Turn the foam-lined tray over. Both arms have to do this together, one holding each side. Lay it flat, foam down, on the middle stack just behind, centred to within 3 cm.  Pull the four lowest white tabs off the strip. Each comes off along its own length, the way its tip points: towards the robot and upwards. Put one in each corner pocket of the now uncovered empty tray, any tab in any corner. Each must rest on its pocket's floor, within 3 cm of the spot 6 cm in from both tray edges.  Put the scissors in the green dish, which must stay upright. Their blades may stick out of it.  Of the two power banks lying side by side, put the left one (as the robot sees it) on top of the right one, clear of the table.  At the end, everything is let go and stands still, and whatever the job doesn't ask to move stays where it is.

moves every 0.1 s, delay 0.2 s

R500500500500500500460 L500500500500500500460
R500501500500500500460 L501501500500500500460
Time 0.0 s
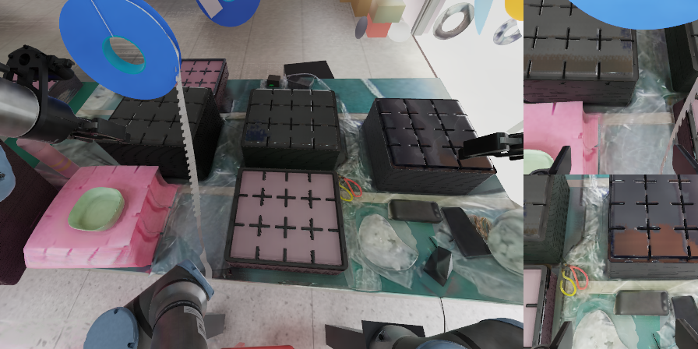C557 R605590315504590544600499493087 L414588331507588547599497490087

R500501500500500500460 L501501500500500500460
hold
R500501500500500500465 L500500500500500500460
R500500500500500500482 L500500500500500500460
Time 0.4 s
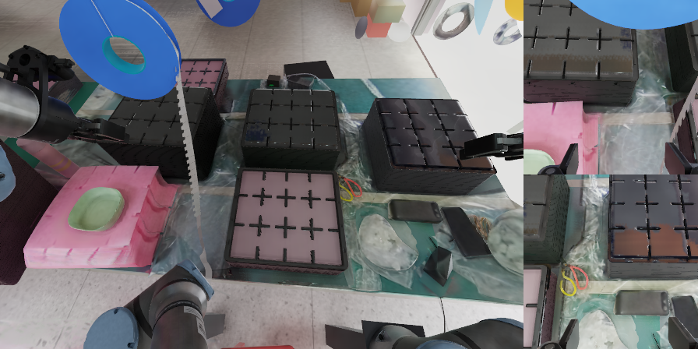C557 R605590315504590544600499493070 L414588331507588547599497490069

L500500500500500500460
L500500500500500500460
L500500500500500500460
L500500500500500500472
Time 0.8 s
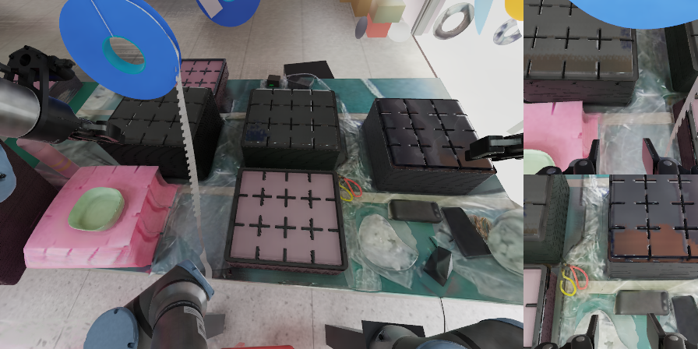C557 R605590315504590544600499493044 L414588331507588547599497490034

L500500500500500500486
L500500500500500500492
hold
L503502500
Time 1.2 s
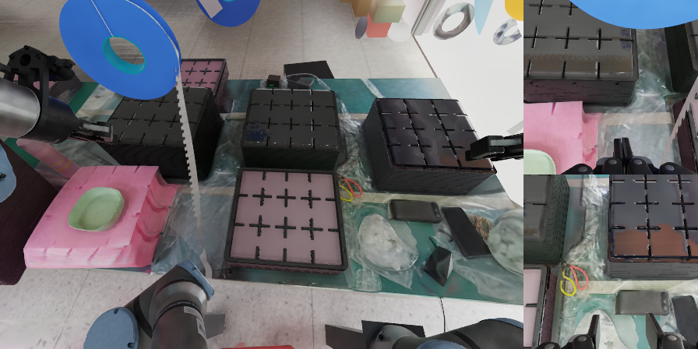C557 R605590315504590544600499493043 L414588331507588547599497490000

L511509500497500499500
L523520500494500497500
L538532499490500496500
L553545496486500495500
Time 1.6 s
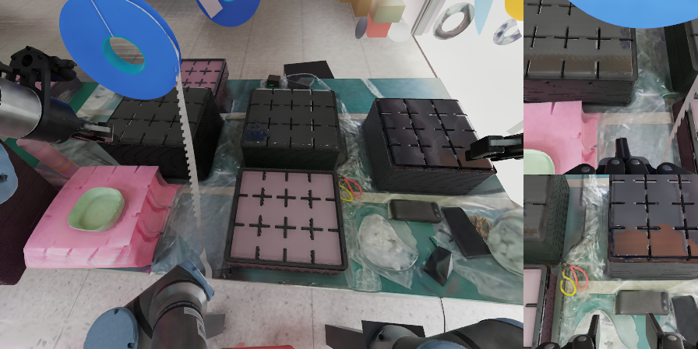C557 R605590315504590544600499493043 L415588331508588546599497490000

L566555492483500495500
L577563485481500497500
L583569478480500499500
L587571470480499502500
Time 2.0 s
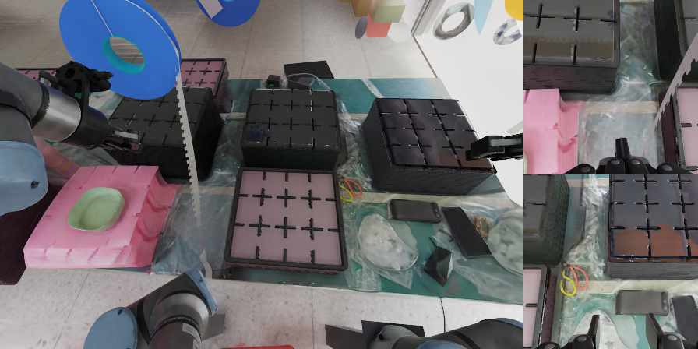C557 R605590315504590544600499493043 L428600330512593535599491491000

L585571462481499505500
L581568457483499507500
L572563454486500509500
L562555455489500509500
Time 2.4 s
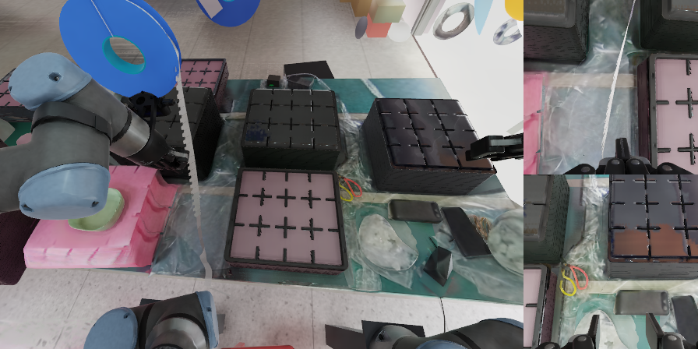C557 R605590315504590544600499493043 L447615324511597521599490493000

L549545460492500509500
L535533469494500507500
L522521479497500505500
L513512488498500503500
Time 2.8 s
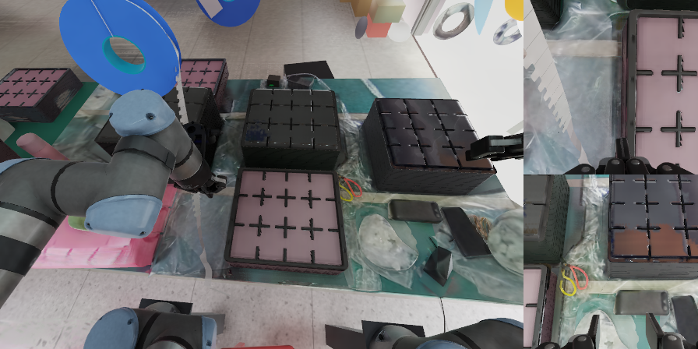C557 R605590315504590544600499493043 L462628314504599511600496494000

L506507494
L503504497
L501502499
hold
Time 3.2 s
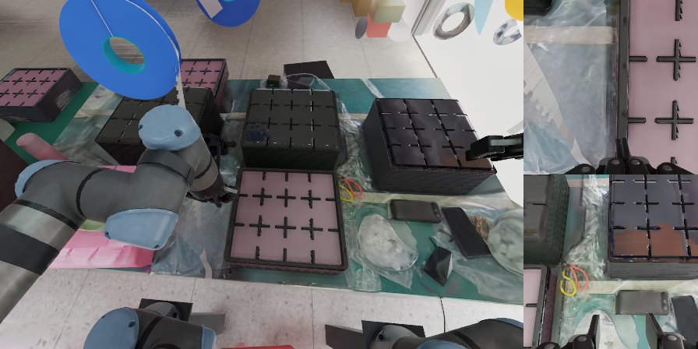C557 R605590315504590544600499493043 L467632310501600509600499494000

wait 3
R498503500499501501500
R494512501496503504500
R488526500490506508500
R480543499483510513500
R472560497476516518500
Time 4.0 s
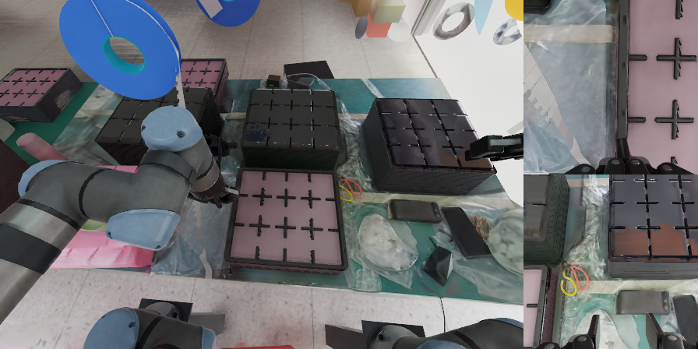C557 R605591315504590543600500492043 L467633310501600509600500494000

R465573493469522522500
R458583488462529526500
R453589482455536529500
R448590477448543530500
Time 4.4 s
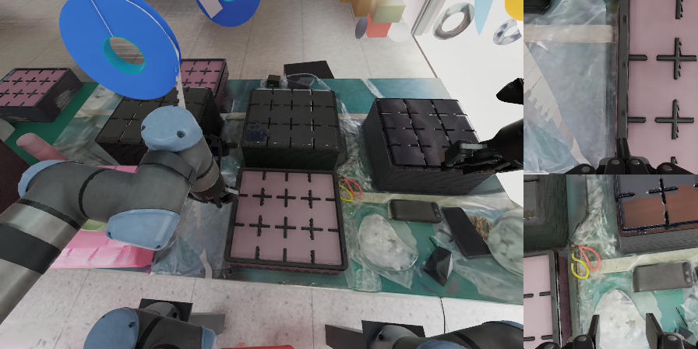C557 R599604315495596526597511480043 L467633310501600509600500494000

R445587473442549530500
R443580473436555529500
R443571475431559527500
R444562481427562524500
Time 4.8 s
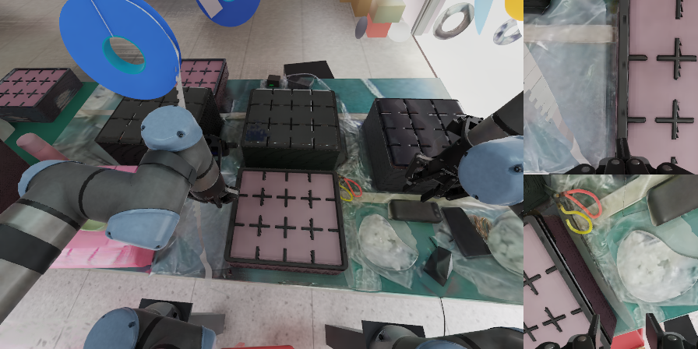C557 R587626310474596491581517443043 L467633310501600509600500494000

R447553489423564521500
R452546500421564519500
R459540511419562516500
R468538521420560515500
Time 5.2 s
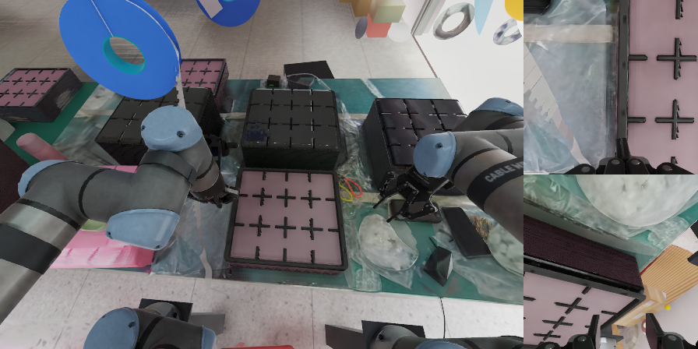C557 R573642304442571461541484410043 L467633310501600509600500494000

R477537530421556513500
R486538535425551512500
R493539538430546511500
R499539537437540510500
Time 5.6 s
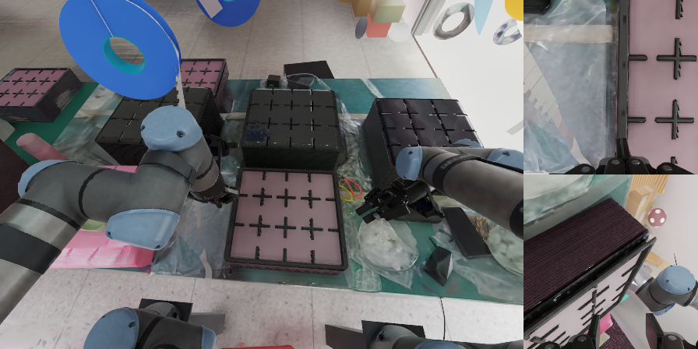C557 R564651308414535462503430429043 L467632310501600509600500494000

R503538533446533509500
R505533528456527508500
R506526520468519506500
R504517513480512504500
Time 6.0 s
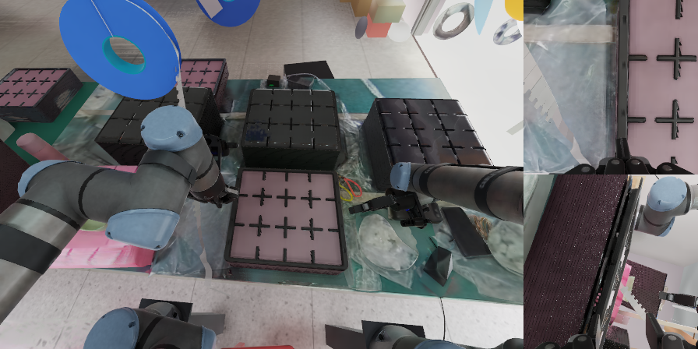C557 R563660316402512482493403476043 L467632310501600509600500494000

R503511507488507502500
R502506503494504501500
R501503501497502500500
hold
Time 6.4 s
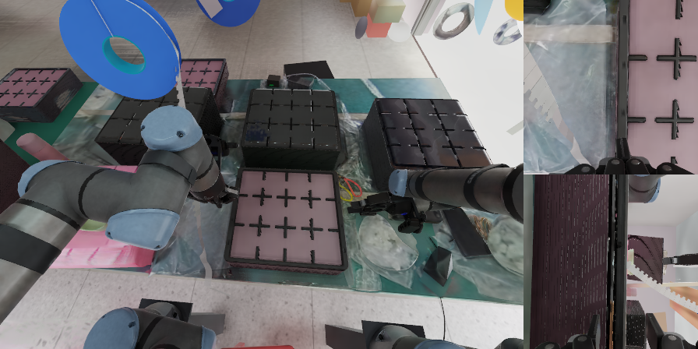C557 R564664320400505493495400498043 L467632310501600509600500494000

hold
hold
hold
hold
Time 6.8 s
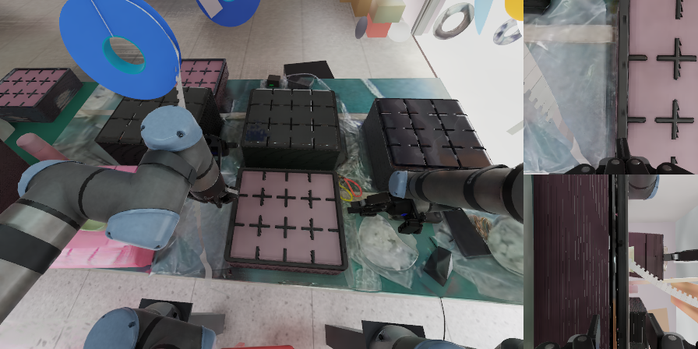C557 R564665321400505494495400500043 L467632310501600509600500494000

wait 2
L500507504
L500526514
L498552526
L495577533
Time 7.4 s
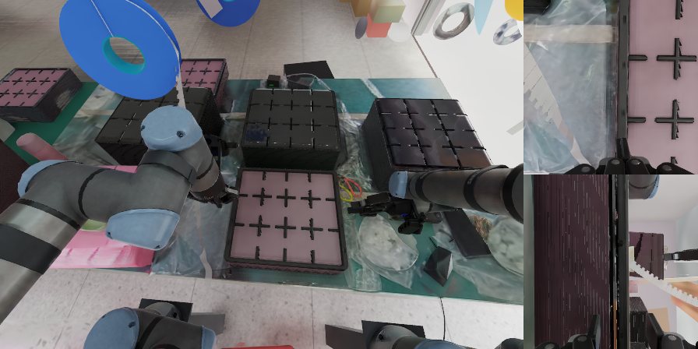C557 R564665320400505494495400500043 L467633310501600509600500494000

L493592534
L491594528
L491579520
L493555511
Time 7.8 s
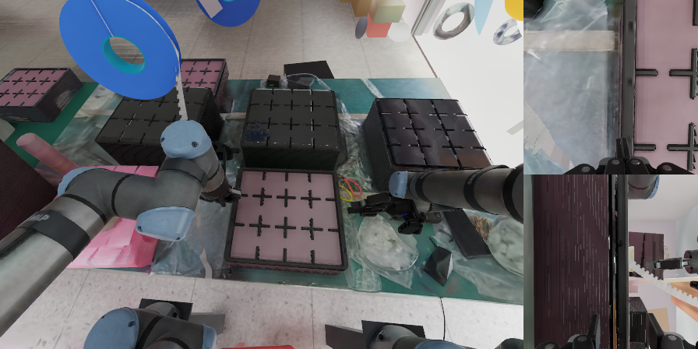C557 R564665320400505494495400500043 L466648318501600509600500494000

L495533506
L497518502
L498509501
L499505500
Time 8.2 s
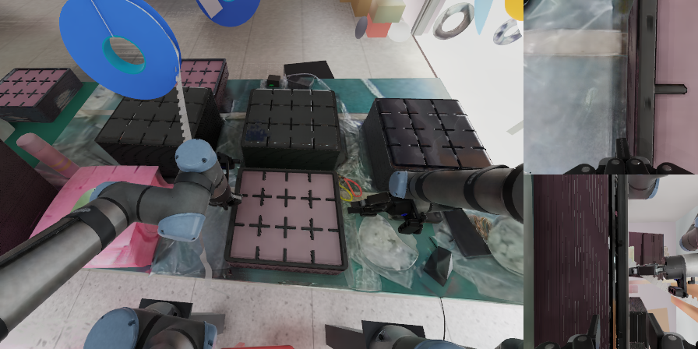C557 R564665321400505494495400500043 L464663321501600509600500494000

L500503500
hold
hold
hold
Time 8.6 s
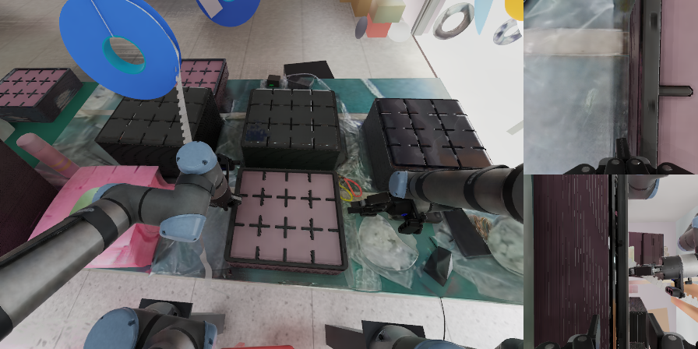C557 R564665321400505494495400500043 L464665322501600509600500494000

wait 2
R496500500 L506499499
R492500500 L512499499
R492500500 L512499499
R489499500 L516499499
R488499499 L518499499
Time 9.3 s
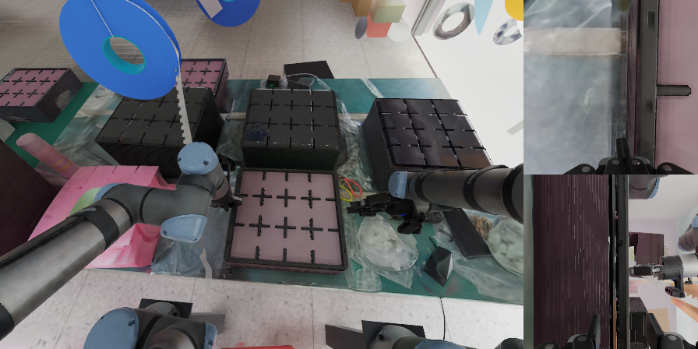C557 R563665321400505494495400500043 L465665321501600508600500494000

R490499499 L515499499
R493499499 L517499499
R495499500 L519499499
R497499500 L516499500
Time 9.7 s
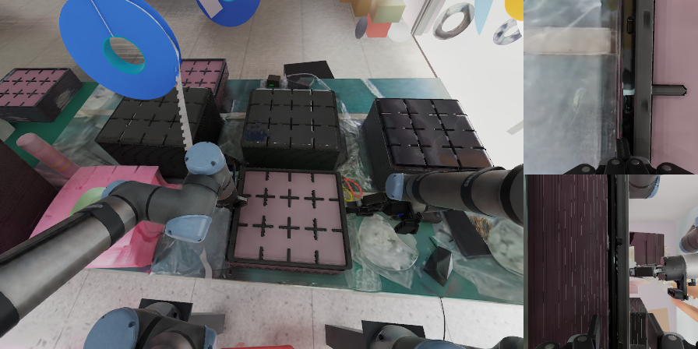C557 R561665320400505494495400500043 L469665321501600508600500494000

R499500500500500500460 L512499500
R499500500500500500460 L507499500
R500500500500500500460 L504499500
L502499500
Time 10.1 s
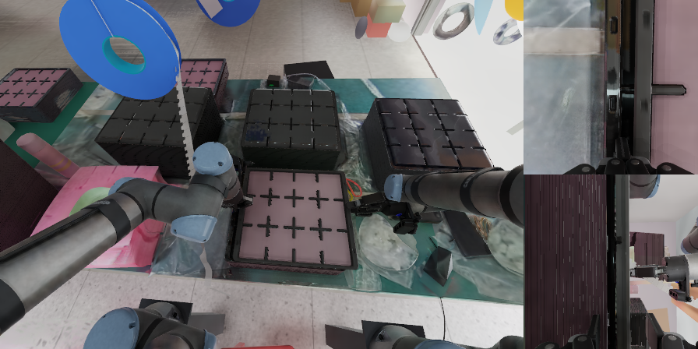C557 R560665320400505494495400500043 L472665321501600508600500494000

R500500500500500500466
R500500500500500500481
R500500500500500500486
R500500500500500500486
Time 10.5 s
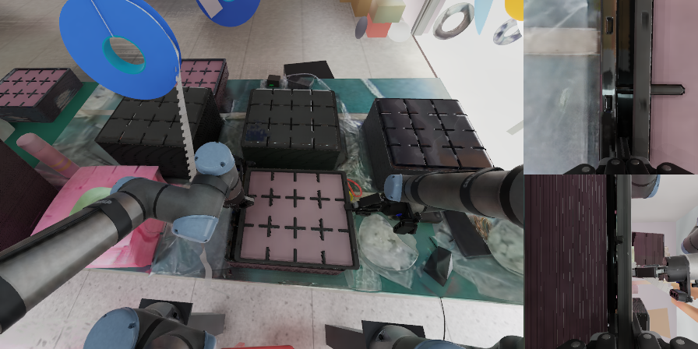C557 R560665320400505494495400500013 L473665321501600509600500494000

R500500500500500500486
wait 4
R500498500 L498495498
R500496500 L496490495
R500495500 L495486492
R500493500 L494482491
R500493500 L494480490
R500493500 L494480490
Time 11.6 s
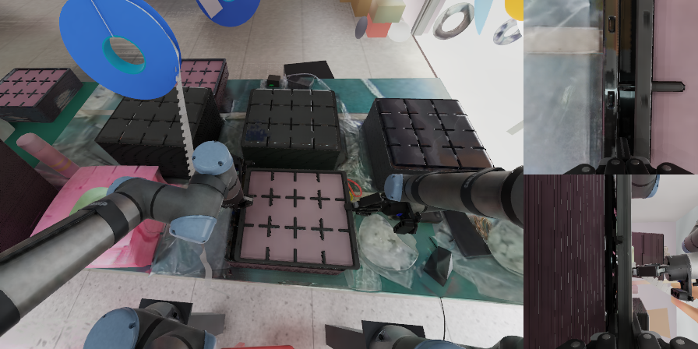C557 R560664320400505494495400500013 L472663320501600509600500494000

R500492500 L494479490500500497500
R500491500 L495479491500500494500
R500490500 L495478491500500491500
R500490501 L495478491499500489500
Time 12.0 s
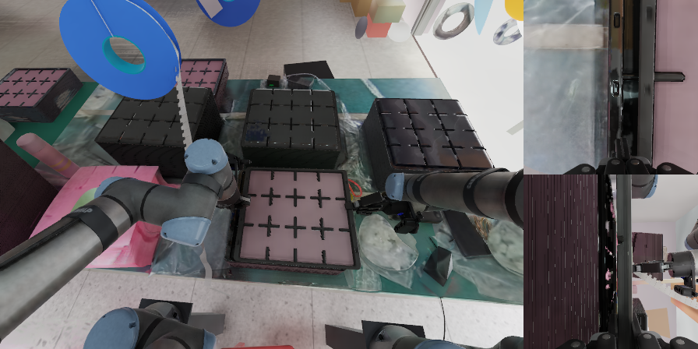C557 R560663320400505494495400500013 L471658317501600509600499494000

R500489501 L495478490499500488500
R500491501 L497483492499500490500
R500485501 L496475490499500486500
R500478500 L495467488499500481500
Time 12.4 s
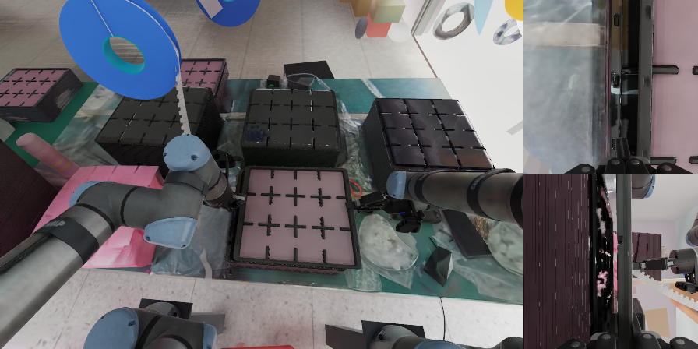C557 R560660320400505494495400500013 L470653315510599508599491494000

R499469500 L494459487499499475500
R499462500 L493453486498499472500
R498456499 L494451487498499469500
R498452499 L494450489499499468500
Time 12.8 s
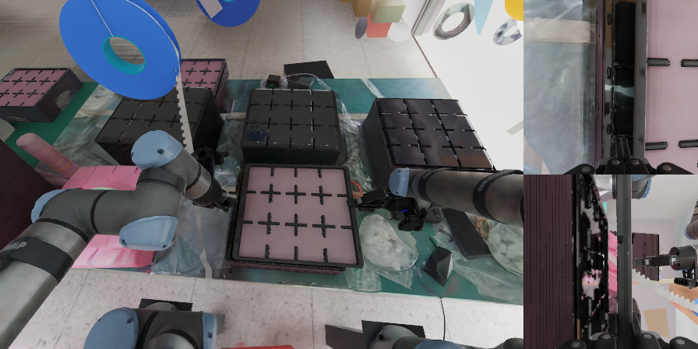C557 R560655320400505494495400500013 L468646313524597507597476494000

R497449498 L495451492499499468500
R497447498 L496452494499499468500
R496445498 L497454496499499468500
R496444497 L497456497499499468500
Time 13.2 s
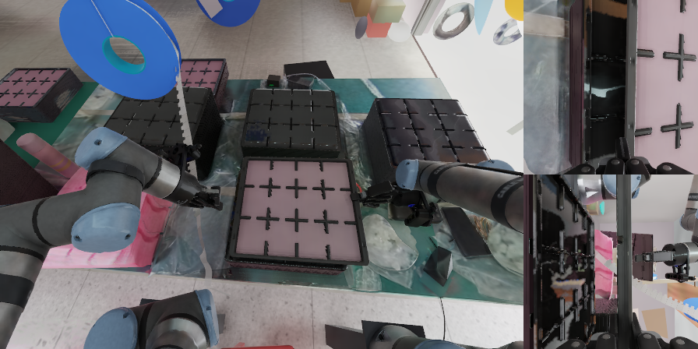C557 R559644320400505494495400500013 L467634310548587506588452495000

R495443497 L498458498499499468500
R495443496 L498459500499498467500
R494444496 L499462501499498467500
R494445496 L499464502499498467500
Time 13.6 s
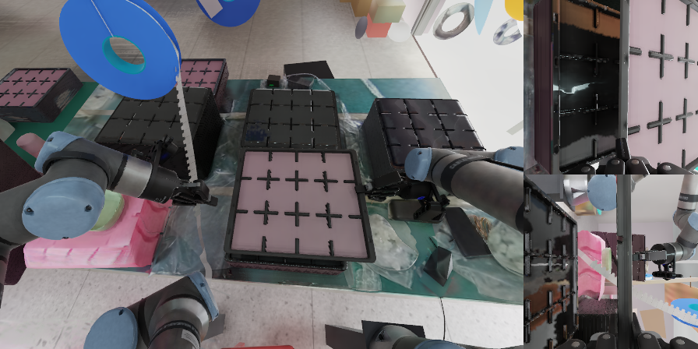C557 R558631319400505494495400500013 L466624308569572505572431496000

R494447496 L499466503499498468517
R493449496 L499468504499498468517
R494458496 L499474504499499472536
R495467497 L499480504499499477536
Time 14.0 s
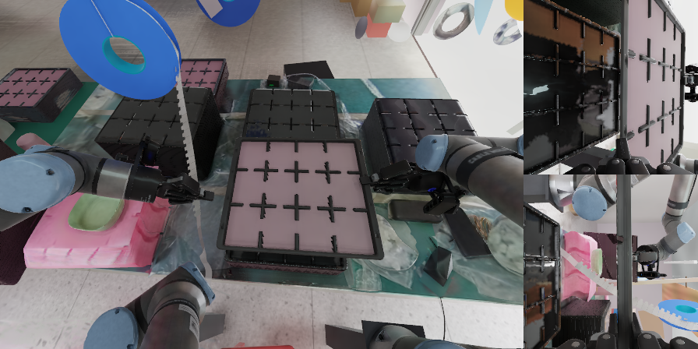C557 R557618318400506494495400500013 L466616308586550505550414497000

R496475498 L500485503499499482527
R497481498 L500489503499499486520
R498485499 L500491502499500488509
R498487499 L500493502499500490500
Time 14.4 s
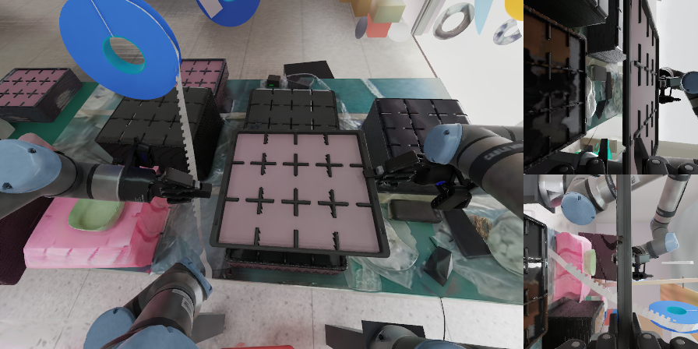C557 R556609317400506494495400500013 L466610309595532506532405498031

R499490499 L500494501500500492500
R499491499 L500495502500500492519
R499492500 L500496502500500492520
R499493500 L500496502499500492520
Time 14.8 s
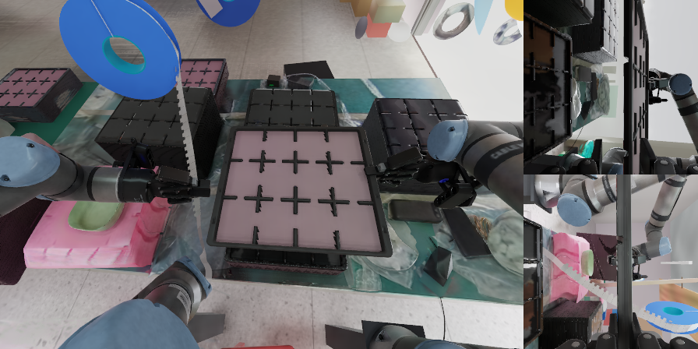C557 R555606317400506494494400500013 L466608309597523506523403498036

R499493500 L500496501499500492520
R499493500 L501497501499500493510
R499493500 L501497501499500493500
R499494500 L501497501499500494500
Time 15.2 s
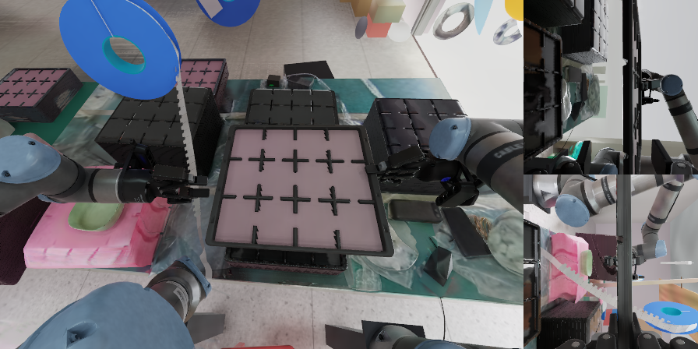C557 R555605317400506494494400500013 L466607310598517506517402498056

R499495500 L500498501499499494500
R499495500 L500498501499499494500
R499495500 L500498501499499495500
R499495500 L501498501500500494507
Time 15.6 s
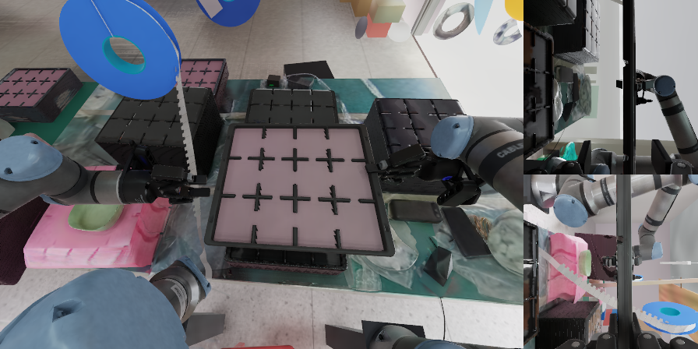C557 R555603316400506494494400500013 L466607310599512506512401499056

R499495500 L501498501500500493507
R500495500 L501498501500500491507
R500495500 L501498501499500491507
R500495500 L501498501499500490500
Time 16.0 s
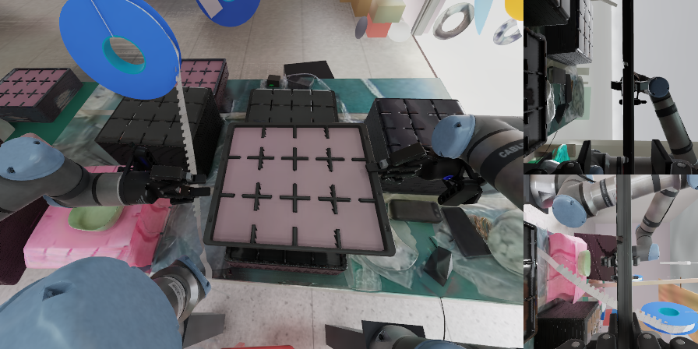C557 R555602316400506494494400500013 L466606310600506506506400499060

R499496500 L501498501499500490500
R499496500 L501498501499500491500
R499497500 L501498501499500493500
R500498500 L501499501499500496500
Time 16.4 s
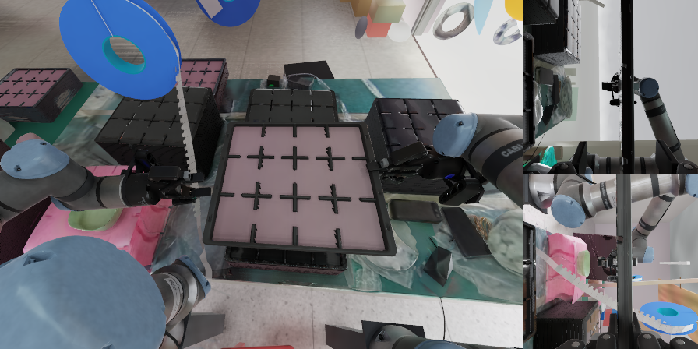C557 R555601316400506494495400500013 L466606310600499506499400499063

hold
hold
hold
hold
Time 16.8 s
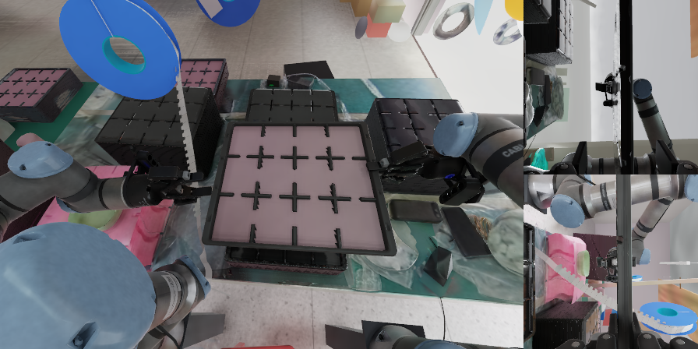C557 R554601316400505494495400500013 L466605311600495507495400500063

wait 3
L506500500
L512499500
L517499500
L520499500
L522499501
L521499501
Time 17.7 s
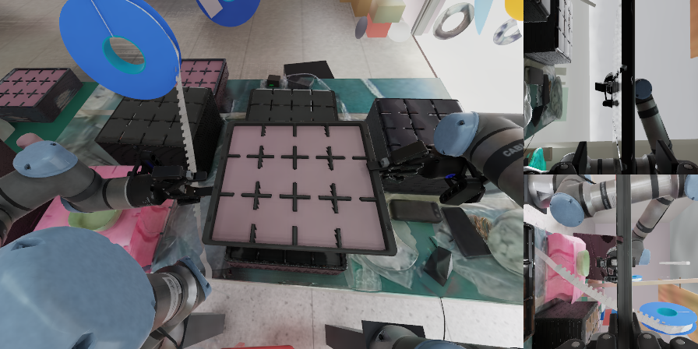C557 R555601316400506494495400500013 L469605311600495506495400500063

L516499501
L511499500500500499460
L506499500500500499460
L503499500500500499460
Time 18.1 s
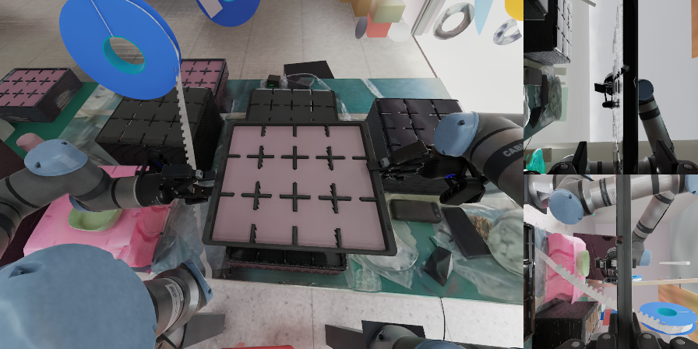C557 R555601316400506494494400500013 L473605311600495506495400500063

hold
L501500500501500500460
L500500500501500500462
L500500500501500500476
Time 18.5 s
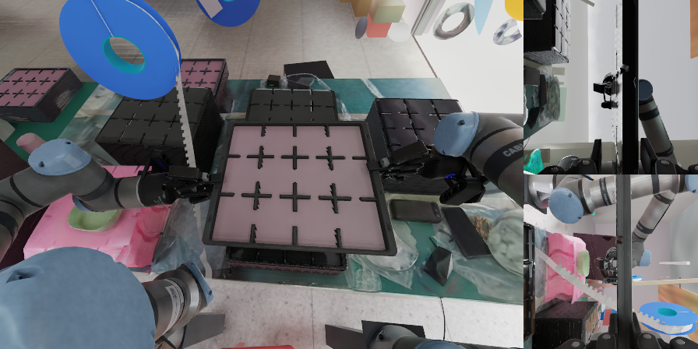C557 R555601316400506494494400500013 L474605311600494506494400500030

L500500500500500500477
L500500500500500500483
L500500500500500500488
L500500500500500500488
